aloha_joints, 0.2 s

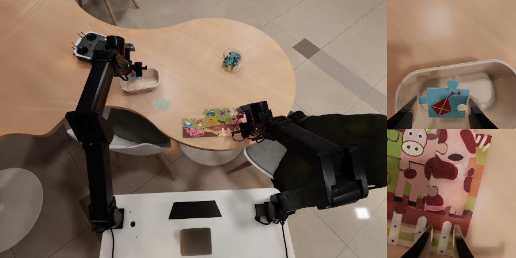R joints 11 91 46 -21 1 1, 331 -242 15, 35 6 -93, 17 -98 0, 23. L joints -6 142 139 -55 1 -1, 603 257 92, 48 -3 -88, -6 -100 0, 54. Camera 11 -4 805, 39 -1 -92, -4 -100 -1
[-0.098, 2.475, 2.418, -0.955, 0.010, -0.013, 0.62, 0.189, 1.587, 0.796, -0.370, 0.019, 0.013, 0.26]

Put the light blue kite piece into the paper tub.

[-0.101, 2.470, 2.406, -0.945, 0.007, -0.019, 0.54, 0.189, 1.587, 0.796, -0.370, 0.019, 0.013, 0.25]
